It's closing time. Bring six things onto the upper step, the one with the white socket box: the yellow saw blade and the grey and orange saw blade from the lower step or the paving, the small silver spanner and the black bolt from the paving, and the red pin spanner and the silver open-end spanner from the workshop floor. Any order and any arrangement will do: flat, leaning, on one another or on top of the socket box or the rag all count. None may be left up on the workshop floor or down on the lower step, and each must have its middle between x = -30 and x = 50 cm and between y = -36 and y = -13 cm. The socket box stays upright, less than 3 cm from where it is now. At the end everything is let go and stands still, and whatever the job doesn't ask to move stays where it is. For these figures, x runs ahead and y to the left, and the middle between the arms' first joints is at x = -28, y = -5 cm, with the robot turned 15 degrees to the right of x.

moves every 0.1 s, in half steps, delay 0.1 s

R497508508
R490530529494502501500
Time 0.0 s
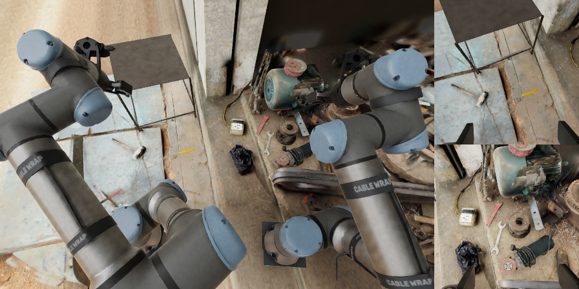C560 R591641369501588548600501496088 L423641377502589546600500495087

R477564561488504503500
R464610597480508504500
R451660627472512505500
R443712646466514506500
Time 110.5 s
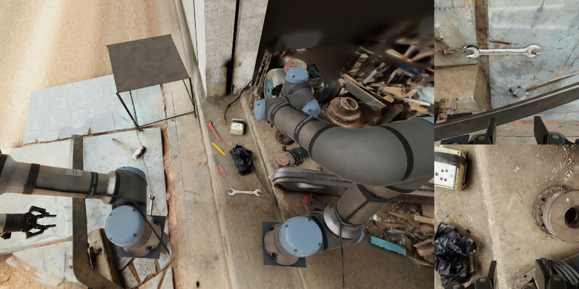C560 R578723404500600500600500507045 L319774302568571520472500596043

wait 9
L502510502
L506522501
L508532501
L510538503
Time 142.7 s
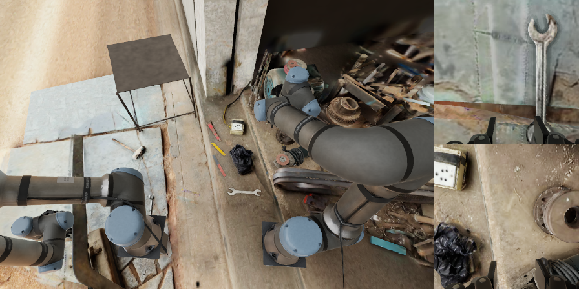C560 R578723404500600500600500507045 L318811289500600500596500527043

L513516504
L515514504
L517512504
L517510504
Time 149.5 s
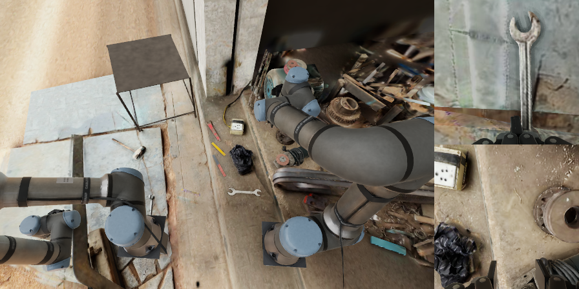C560 R578723404500600500600500507045 L324813290500600500596500527000

hold
hold
L502502500500502500540
L504504498500502498540
L506506499501504496540
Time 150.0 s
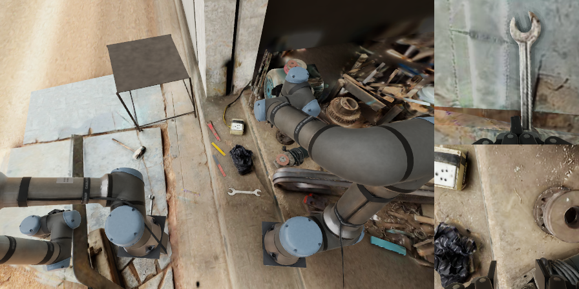C560 R578723404500600500600500507045 L324813290500600500596500527000

L508506499501506496540
L506506499501506496540
L506506501500504498524
L506504501500502498510
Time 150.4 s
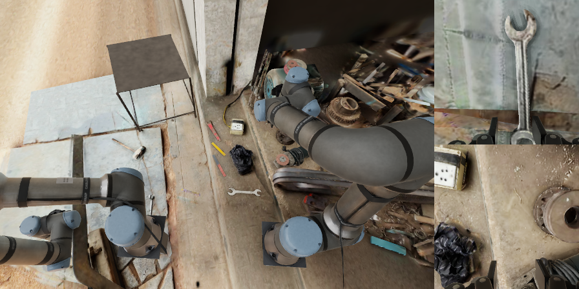C560 R578723404500600500600500507045 L324814290501600500597498525040

L506504501500500500509
L506504501500500500505
L506504501
L506504501
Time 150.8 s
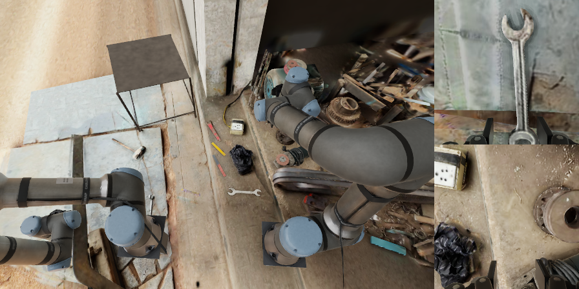C560 R578723404500600500600500507045 L325814290502600500597498524049

L506504501
L506504501
L506504501
L506504501500500500492
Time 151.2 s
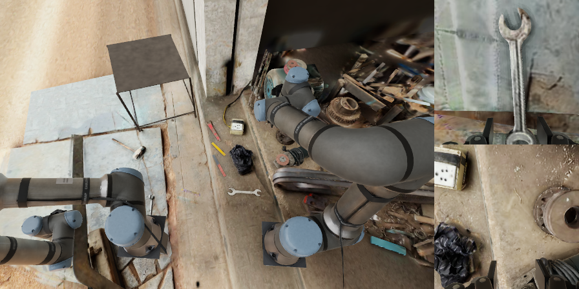C560 R578723404500600500600500507045 L326815290502600500597498524049

L506504501500500500492
L506506501500500500492
L504506501
L502506500
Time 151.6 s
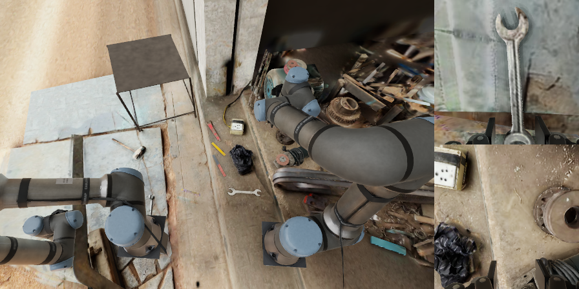C560 R578723404500600500600500507045 L326815291501600500597499524041

hold
hold
hold
hold
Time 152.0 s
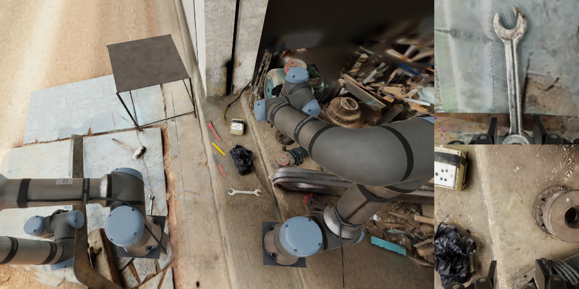C560 R578723404500600500600500507045 L327816290502600500597498524041

hold
hold
L500502500
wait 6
L500500500500500500460
L500500500500500500460
L500500500500500500460
hold
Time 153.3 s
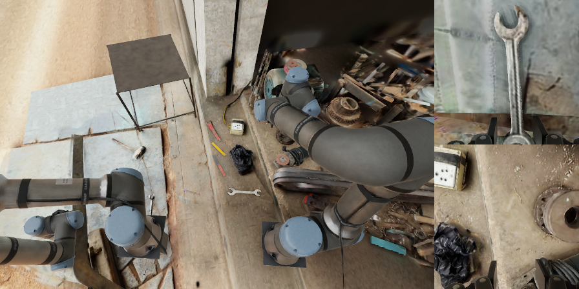C560 R578723404500600500600500507045 L327816290502600500597498524034

L500500500500500500465
L500500500500500500466
L498500500500500500466
hold
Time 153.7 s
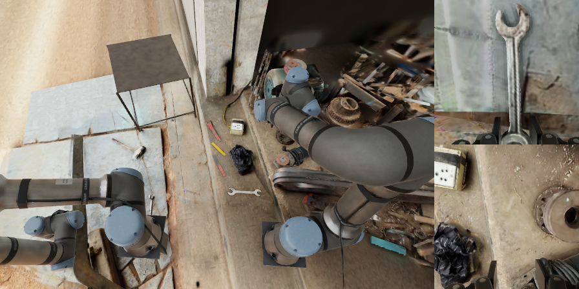C560 R578723404500600500600500507045 L327816290502600500597498524034

hold
L500498500
L500496500
L498492500
L496490500
L494488499
L486488498
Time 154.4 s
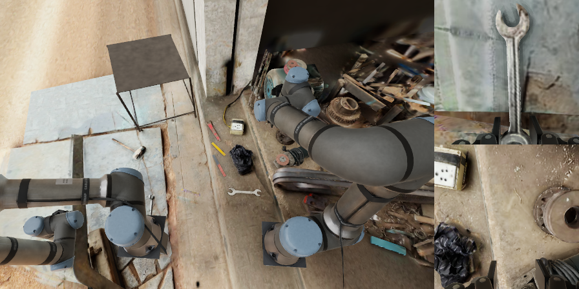C560 R578723404500600500600500507045 L327816290502600500597498524034

L481488496
L479490496
L475492497
L477492497
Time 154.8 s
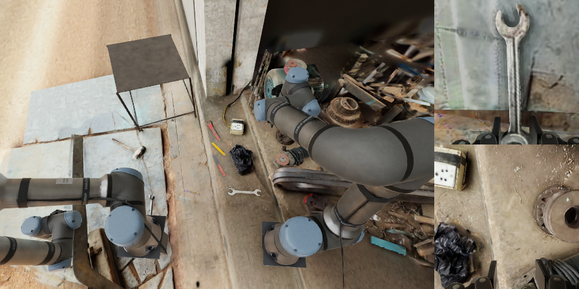C560 R578723404500600500600500507045 L325815290502600500597498524034

L477494497
L477494497
L479494496
L481494496
